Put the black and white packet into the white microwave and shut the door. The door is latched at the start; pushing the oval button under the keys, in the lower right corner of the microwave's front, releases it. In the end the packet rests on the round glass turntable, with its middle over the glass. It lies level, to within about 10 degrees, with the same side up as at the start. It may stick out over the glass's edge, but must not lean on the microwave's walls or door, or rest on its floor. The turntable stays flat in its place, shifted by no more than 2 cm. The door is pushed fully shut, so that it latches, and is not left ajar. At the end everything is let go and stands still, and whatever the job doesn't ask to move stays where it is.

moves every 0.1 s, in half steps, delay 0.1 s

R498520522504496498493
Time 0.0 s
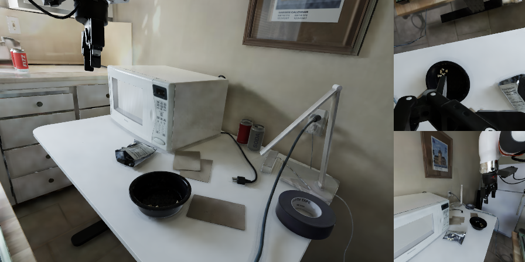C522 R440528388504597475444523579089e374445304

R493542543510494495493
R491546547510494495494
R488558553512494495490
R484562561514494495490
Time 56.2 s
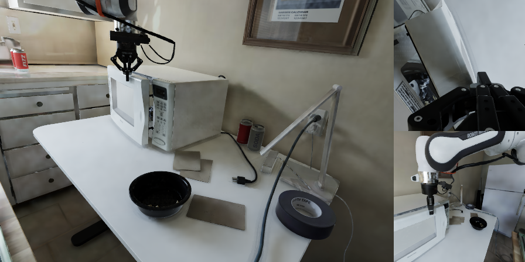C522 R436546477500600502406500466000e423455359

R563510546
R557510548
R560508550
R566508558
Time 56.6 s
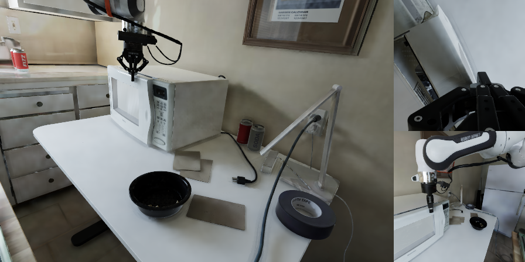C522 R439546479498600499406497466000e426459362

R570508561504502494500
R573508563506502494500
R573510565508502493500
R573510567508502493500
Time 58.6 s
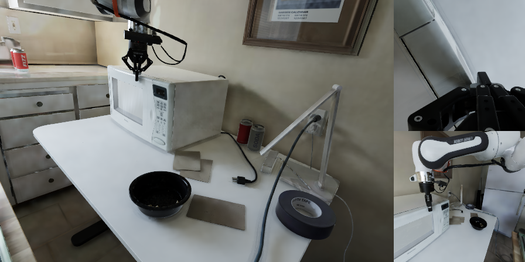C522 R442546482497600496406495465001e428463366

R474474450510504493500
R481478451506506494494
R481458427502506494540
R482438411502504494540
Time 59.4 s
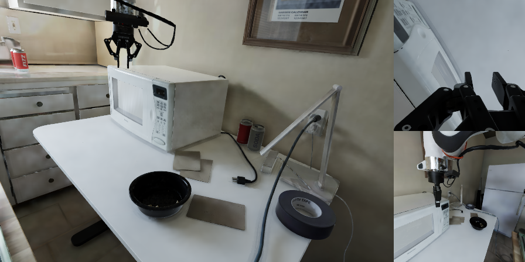C522 R433530466497600501406497466037e414448349

R510488465498502494540
R511502481498502498538
R511504491498502500529
R514500497500502502519
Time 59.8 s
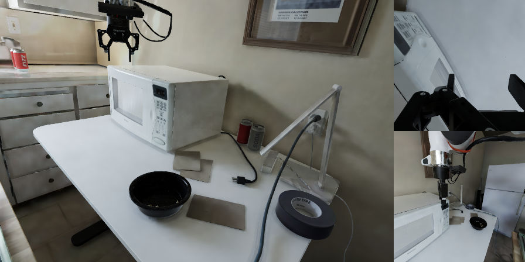C522 R433527460500600500406500466075e406445344

R512496501500502500509
R512494501
R510494503
R510494503
R510494503
R510494503
R510494503
R510494503
R508494503
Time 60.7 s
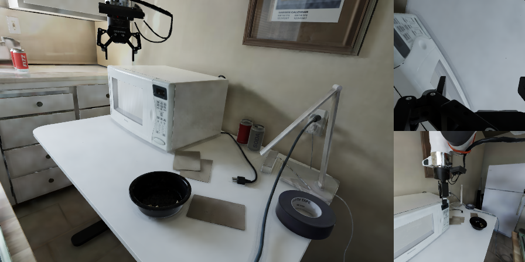C522 R433527460500600499406500466089e407445344

R506494504
R504496504
R502498502
hold
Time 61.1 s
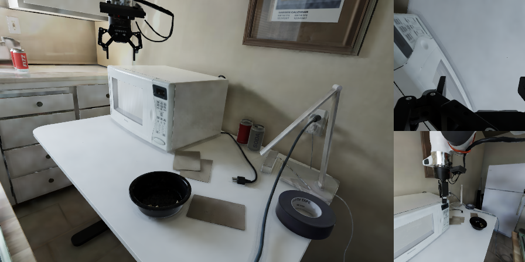C522 R434527460500600500406500467089e407445344

hold
hold
hold
hold
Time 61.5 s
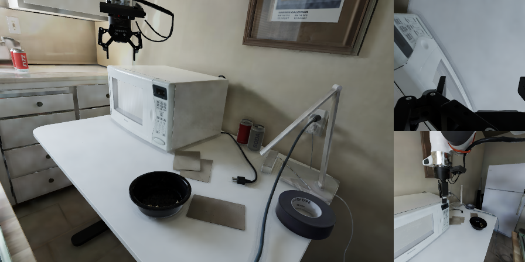C522 R434527460500600500406500467089e407445344

hold
hold
hold
hold
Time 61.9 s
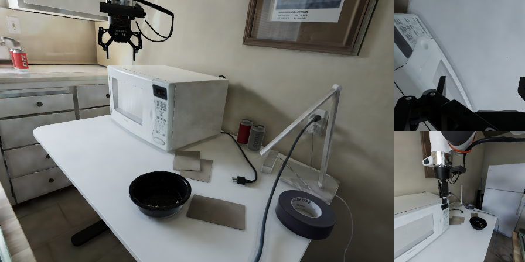C522 R434527460500600500406500467089e407445344

hold
hold
hold
hold
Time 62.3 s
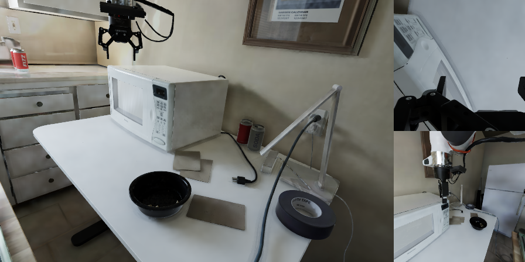C522 R434527460500600500406500467089e407445344

done
